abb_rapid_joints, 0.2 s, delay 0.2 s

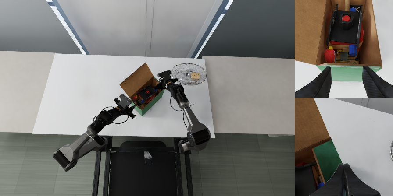R joints 25 93 -83 3 42 -3, 418 -110 261, 61 28 -74, 41 -91 -1, 0. L joints -42 63 -53 -3 39 0, 240 86 267, 54 -48 -69, -67 -75 0, 43. Camera 0 0 1108, 32 -2 -95, 3 -100 3
T_ROB_R: MoveAbsJ [24.7,93.5,-82.6,3.5,42.0,-2.6], vmax, fine, tool0;
T_ROB_R: g_MoveTo 0.0;
T_ROB_L: MoveAbsJ [-42.3,62.6,-53.0,-3.3,38.5,0.1], vmax, fine, tool0;
T_ROB_L: g_MoveTo 43.1;

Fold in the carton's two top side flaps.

T_ROB_R: MoveAbsJ [31.3,91.0,-73.0,-3.1,34.7,7.9], vmax, fine, tool0;
T_ROB_L: MoveAbsJ [-43.2,72.4,-59.9,-1.7,33.9,-1.9], vmax, fine, tool0;
T_ROB_L: g_MoveTo 42.4;
